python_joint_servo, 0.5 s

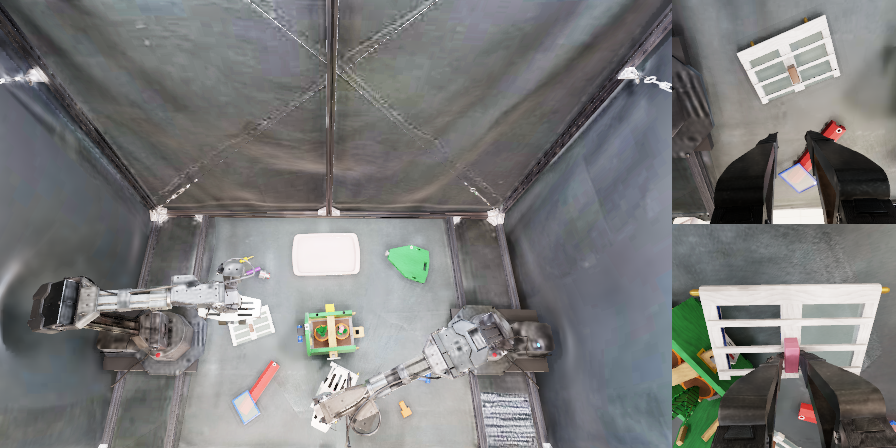R joints 23 33 -21 -12 84 -129, -147 -6 89, 22 -4 -97, -87 45 -22, 10. L joints 8 -23 36 0 77 -83, 25 246 166, 0 0 -100, 0 -100 0, 21. Camera -208 8 1243, 44 -2 -90, 0 -100 3
right.servo_j([0.406, 0.577, -0.360, -0.206, 1.463, -2.243])
right.gripper.move(0.010)
left.servo_j([0.146, -0.404, 0.630, 0.004, 1.336, -1.451])
left.gripper.move(0.021)

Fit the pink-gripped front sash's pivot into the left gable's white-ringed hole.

right.servo_j([0.452, 0.505, -0.342, -0.448, 1.614, -1.936])
right.gripper.move(0.000)
